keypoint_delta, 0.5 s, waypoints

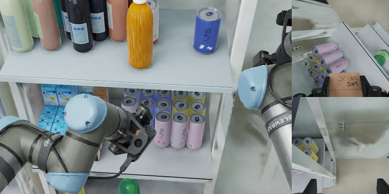R 343 703 771, 4 87 50, 100 0 -9, 88. L -11 822 655, 36 82 45, -59 57 -57, 48. Camera 1145, 0 72 69, 100 0 0

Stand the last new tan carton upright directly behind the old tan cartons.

L479639525521492492445524502
